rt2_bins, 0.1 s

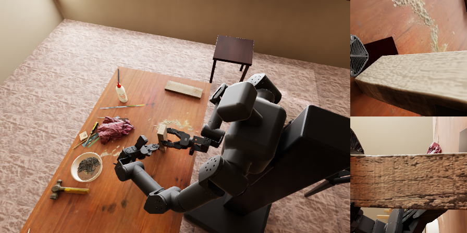R 386 76 149, 97 26 1, -26 97 1, 62. L 420 100 18, -27 -74 -61, -94 35 -1, 0. Camera 49 486 1167, 28 -47 -84, -86 -51 -1

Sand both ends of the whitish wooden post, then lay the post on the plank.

0 128 123 128 128 128 128 204 128 128 128 128 128 128 255
